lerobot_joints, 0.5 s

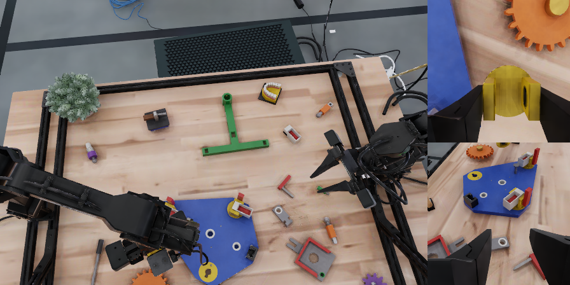R joints 15 22 24 -34 1 1, -50 -241 169, -19 82 -54, 97 23 0, 33. L joints -20 105 80 -65 7 48, -140 154 87, -11 9 -99, -37 92 12, 39. Camera -247 8 884, 41 -3 -91, -10 -99 -2
{"right_j1.pos": 15.2, "right_j2.pos": 22.2, "right_j3.pos": 23.7, "right_j4.pos": -33.5, "right_j5.pos": 0.8, "right_j6.pos": 0.7, "right_grip.pos": 41, "left_j1.pos": -19.8, "left_j2.pos": 105.4, "left_j3.pos": 79.9, "left_j4.pos": -65.0, "left_j5.pos": 7.0, "left_j6.pos": 47.5, "left_grip.pos": 49}

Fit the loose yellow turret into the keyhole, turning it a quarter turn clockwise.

{"right_j1.pos": 15.2, "right_j2.pos": 22.2, "right_j3.pos": 23.7, "right_j4.pos": -33.5, "right_j5.pos": 0.8, "right_j6.pos": 0.7, "right_grip.pos": 41, "left_j1.pos": -22.6, "left_j2.pos": 119.2, "left_j3.pos": 100.7, "left_j4.pos": -71.0, "left_j5.pos": 0.7, "left_j6.pos": -11.4, "left_grip.pos": 35}
